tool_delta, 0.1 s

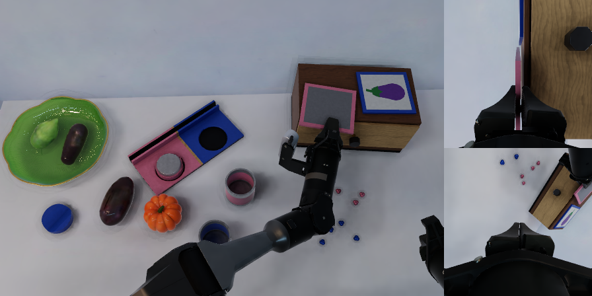R 327 659 194, 10 74 66, -42 -57 70, 0. L 213 717 460, 29 0 96, 0 100 0, 5. Camera 855, -2 87 49, 100 2 0

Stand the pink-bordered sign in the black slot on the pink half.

R500500500500500500500 L501468490500501499495
